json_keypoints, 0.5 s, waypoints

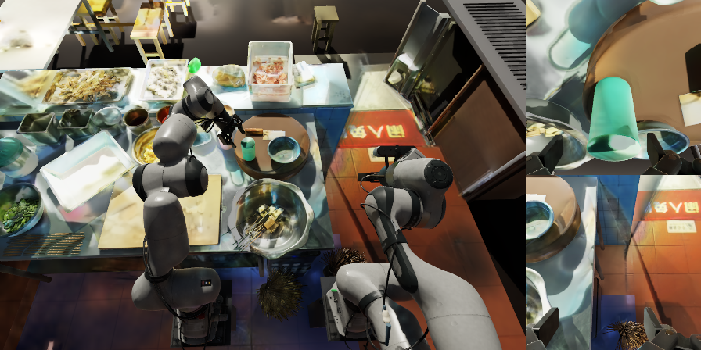R 347 -362 391, 48 1 -88, -2 -100 -2, 89. L 671 137 204, -27 -51 -81, 89 -46 0, 89. Camera -122 49 1249, 50 -1 -87, -3 -100 0
{"right": {"points": [289.9, -363.0, 496.3, 348.2, -307.5, 391.9, 346.2, -416.6, 389.8]}, "left": {"points": [703.8, 198.7, 301.6, 719.9, 112.0, 203.6, 623.0, 161.9, 204.1]}}

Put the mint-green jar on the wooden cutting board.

{"left": {"points": [711.0, 202.8, 301.9, 729.1, 112.6, 207.4, 630.0, 158.7, 207.7]}}
